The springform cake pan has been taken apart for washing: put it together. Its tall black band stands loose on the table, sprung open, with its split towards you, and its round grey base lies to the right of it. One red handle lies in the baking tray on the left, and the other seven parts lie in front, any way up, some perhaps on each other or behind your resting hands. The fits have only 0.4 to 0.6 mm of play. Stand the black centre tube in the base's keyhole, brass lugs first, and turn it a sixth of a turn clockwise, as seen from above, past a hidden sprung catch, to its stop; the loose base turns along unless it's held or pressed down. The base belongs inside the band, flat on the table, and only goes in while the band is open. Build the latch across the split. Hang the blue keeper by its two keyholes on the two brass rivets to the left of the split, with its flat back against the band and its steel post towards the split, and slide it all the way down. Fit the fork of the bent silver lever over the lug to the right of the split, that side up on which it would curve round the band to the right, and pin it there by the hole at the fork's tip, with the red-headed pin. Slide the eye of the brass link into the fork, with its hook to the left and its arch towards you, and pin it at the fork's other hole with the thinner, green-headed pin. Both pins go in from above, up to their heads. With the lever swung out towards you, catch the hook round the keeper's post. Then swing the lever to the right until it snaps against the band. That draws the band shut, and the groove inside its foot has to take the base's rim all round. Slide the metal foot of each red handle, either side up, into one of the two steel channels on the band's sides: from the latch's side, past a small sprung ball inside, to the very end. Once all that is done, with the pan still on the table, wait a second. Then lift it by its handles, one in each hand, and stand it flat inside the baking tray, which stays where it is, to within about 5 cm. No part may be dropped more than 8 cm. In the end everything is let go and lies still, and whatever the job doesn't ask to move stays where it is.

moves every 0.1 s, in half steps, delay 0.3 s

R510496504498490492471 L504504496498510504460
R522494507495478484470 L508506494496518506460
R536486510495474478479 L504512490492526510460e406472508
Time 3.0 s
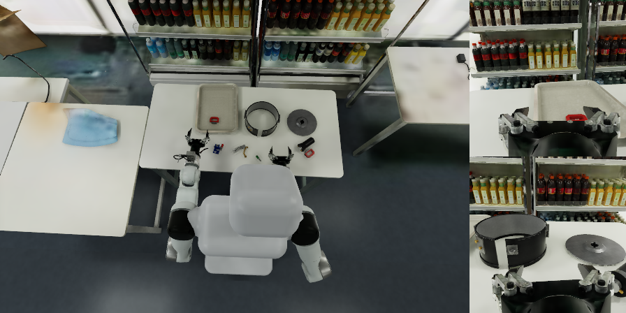C571 R558804372506535593600497495090e582781215 L445796396510524597599501490090e429789234

R538486508495472478495 L507516488491532512460e393464515
R538486510495470478500 L507516486491534516470
R540488510495470476500e603430531 L507516486491534514483
R540488510493472476500e600424534 L505514488493534512495
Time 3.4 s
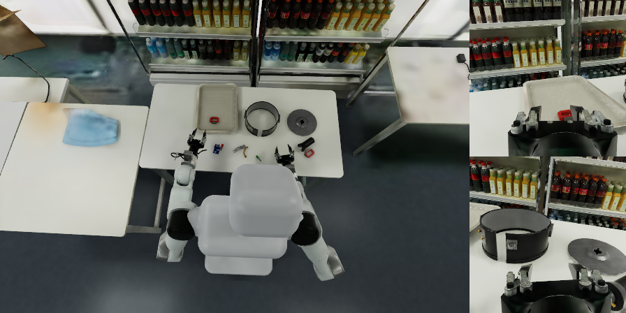C571 R562803373495539592598486511061e595775217 L448797394523528593597505475043e418786235

R538490510493472476500 L504512492493532512500
R538490510495470476500 L506512492493532512500
R540492510495470476500 L508510492493532514500
R542494510493472476500 L508512490493534514500
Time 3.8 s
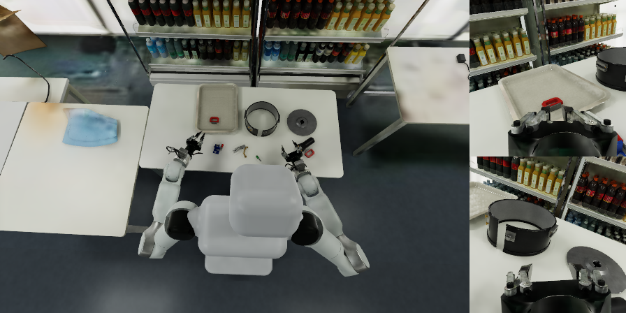C571 R568801374482545588590472533061e614762223 L450801390543537583586511451020e400779240

R540494510493472478500 L510512490493534512500e438454555
R540496510493472478500 L506514492493532512500
R542498510493472476500 L508514490491534512500
R542500510495470476500 L508512492491534512500
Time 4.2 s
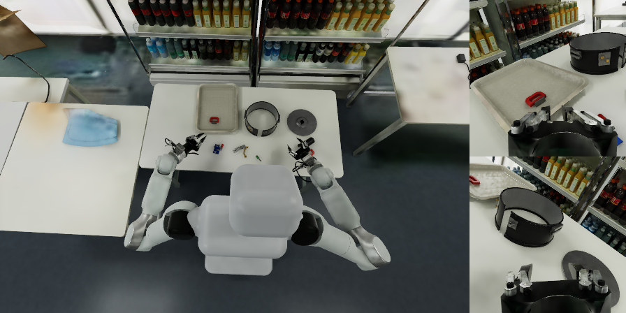C571 R575800376470552580575461554061e627747230 L453803387558546568570514430020e388771249

R543500512495470476500 L508510494493534514500
R545506512493472476500 L508512492493534514500
R543502512495472476500 L508512492493534512500
R540506510493472476500 L508512494493532512500
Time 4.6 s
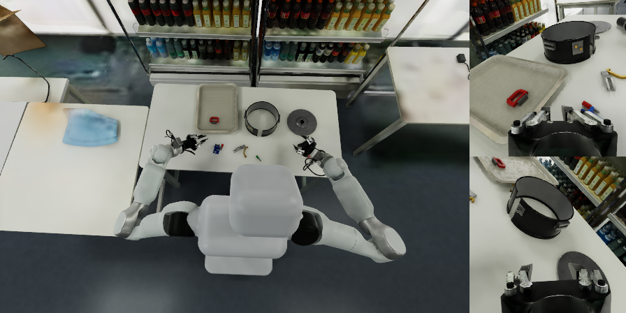C571 R582800377462561570554453570061e635734239 L455806384568555548549514414020e380763261

R540510510493470476500 L508510494493532512500
R540512510493470476500 L508510494493534512500
R544516508493472476500 L508510496495534512500
R542520504491472476500 L512510495493534512500
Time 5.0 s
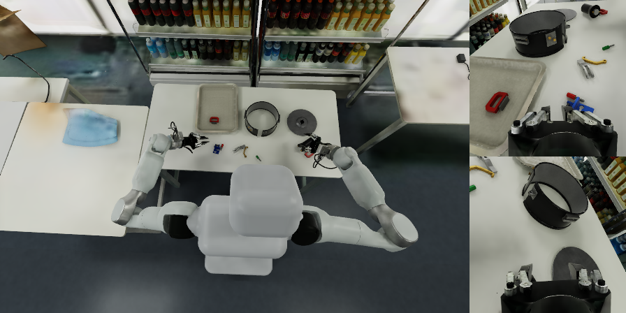C571 R589800379459570558529450581061e639719250 L457809381572564527525512404020e378759274

R542522504491472476500 L512510493493532512500
R540518508493470478500 L514508495492532510500e511472574
R540520508493470476500 L512510491492534510500e511466576
R542520508493472476500 L506510494493530512500
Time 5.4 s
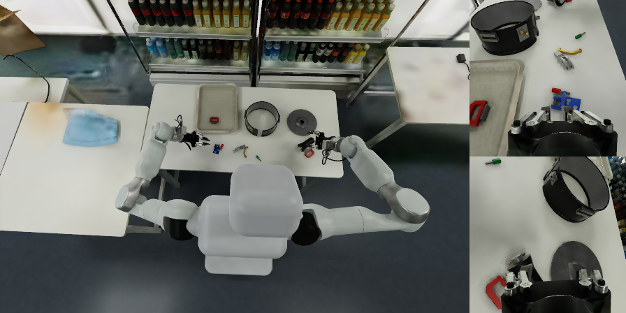C571 R596803380460580546502451587061e638698267 L458811378570571505500507400020e380758288

R536516508493472478500 L506508498494522510500
R524510507495484486500 L506502500498512504500e501474532
R520510507495486488500 Le487464517
R520512503495482486500 L492502502
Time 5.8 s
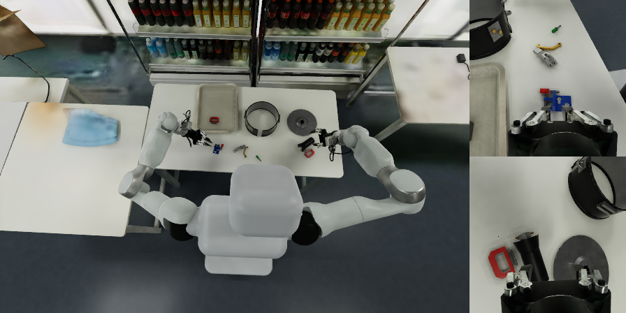C571 R603806382465587533476457587061e634689281 L460813376563576486477501403020e383754300

R522508507497482486500 L496502502
R514506503498488492500
R512504505498490494500 Le486466509
R512504505498490492500 Le484460511
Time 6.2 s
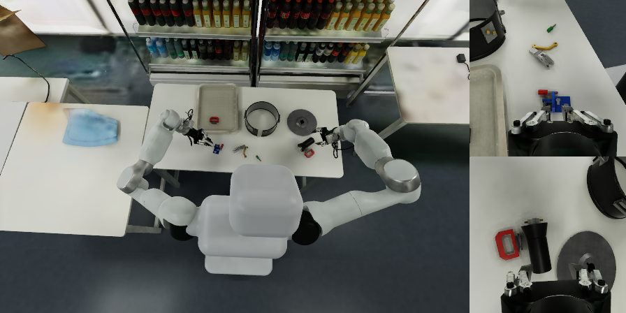C571 R608809382470592526461463584061e631686288 L461814376562577483474500403020e382750304

R514504505498488490500 L492502500
R514506503498488490500e497506512
R510504506500492494500e500508506
Le492478506
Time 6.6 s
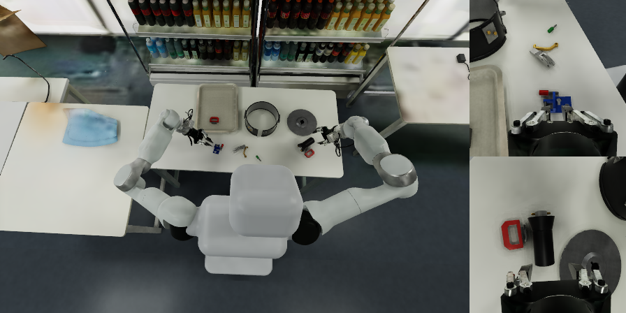C571 R610810383473594522453467582061e629685292 L461814376562576483474500403020e381746305

Le492480504
L494502498
hold
hold
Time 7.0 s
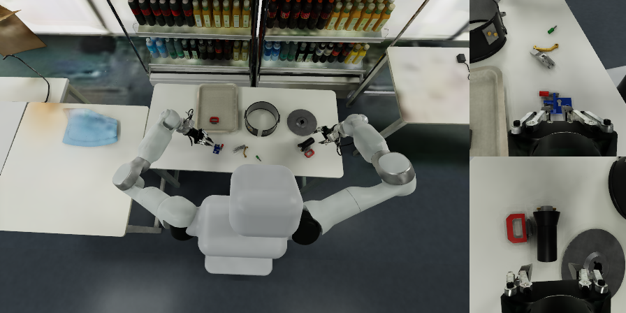C571 R612811383475595520448469580061e629686294 L461813376563576484474500403020e380744306

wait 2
R490518496
R484534495500500498500
R484532491
R486524495
R490522500
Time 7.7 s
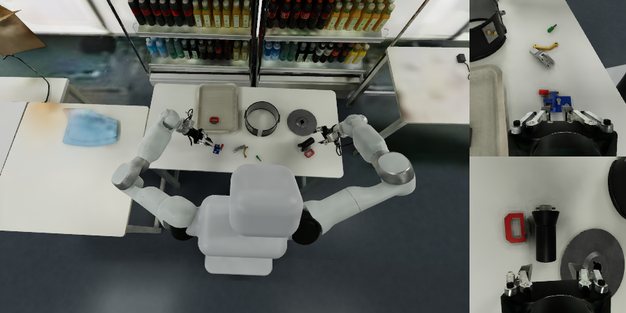C571 R611813384476595521448469579061e629686294 L461813376562577484474500403020e380743306

R490524498
R494518500500502498500
R496514502
R492514502
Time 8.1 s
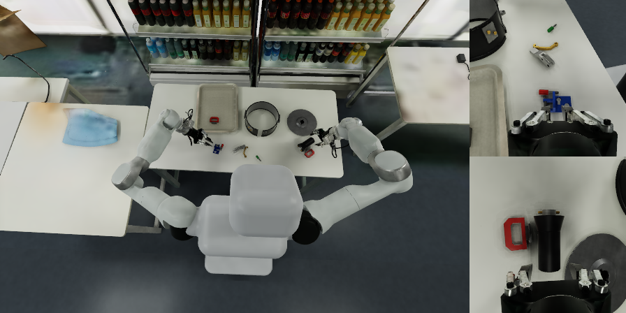C571 R609818383476595520447469579061e628688297 L461813376562577484474500403020e380743306

R494516502
R498514502
R498510502
R498504502500500500460
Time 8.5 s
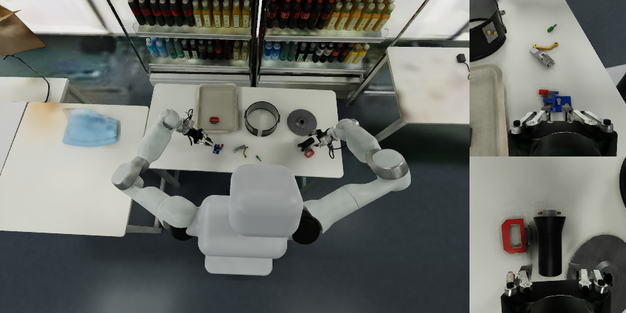C571 R608821383477595521448470580061e627689299 L461813376562577484474500403020e380743306

R500500502500500500460
R500498502500500500460
R500500500500500500462
R500500500500500500462
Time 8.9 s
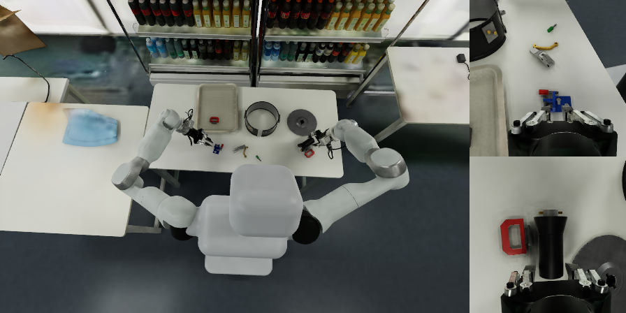C571 R607823383477595521448470580045e627690300 L460813376562577484474500403020e380743306

R500500500500500500461
hold
hold
hold
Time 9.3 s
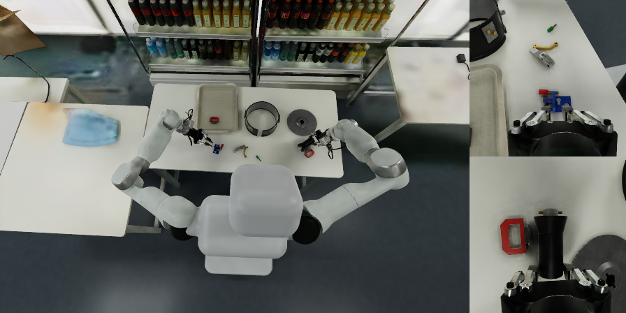C571 R608823383477595521448470580040e627689299 L460813376562577484474500403020e380743306

hold
R498476500
R498454500
R486448495496512500490
R475458485490524498490
R465478476486530499490
R465494476486530499490
R465504470486530499490
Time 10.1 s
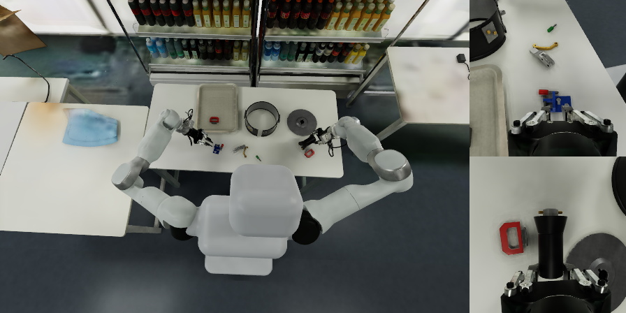C571 R607815382479596519453473584040e627686297 L460813376562577484474500403020e380743306

R465504472484530497490
R463504472484532497490
R461504476486532499490
R463506472484530499490
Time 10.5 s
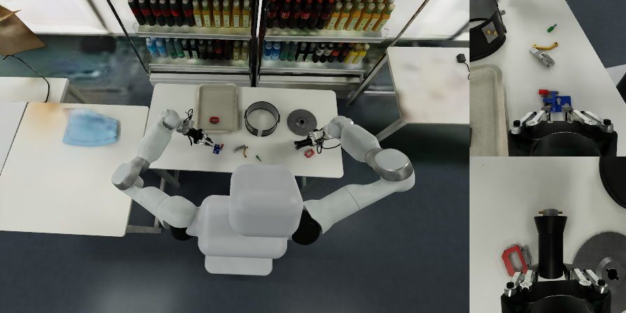C571 R601814377485598514474482595040e626683297 L460813376562577484474500403020e380743306

R463504472484530499490
R463504474486530499490
R465506474486530499490
R475504483490518498490
